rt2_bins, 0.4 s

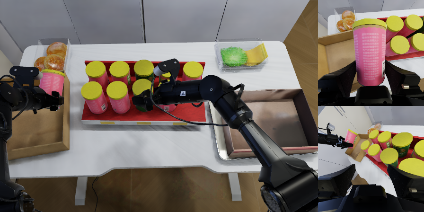R 362 40 240, 28 75 -59, 62 -61 -48, 89. L 370 346 198, 50 -7 -86, -9 -100 3, 68. Camera -7 1 846, 48 1 -88, 1 -100 0

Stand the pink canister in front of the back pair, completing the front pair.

0 117 153 143 153 147 147 25 107 89 136 129 102 96 95
